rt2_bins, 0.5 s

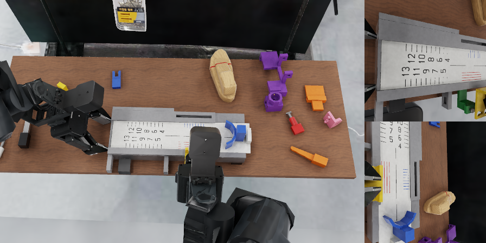R 418 -45 179, 74 2 -68, 2 -100 -2, 9. L 483 165 121, 2 -57 -82, -100 -4 0, 62. Camera 144 -27 936, 42 2 -91, 5 -100 0

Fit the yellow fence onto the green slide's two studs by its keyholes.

0 128 129 126 126 129 130 255 128 128 128 128 128 128 108
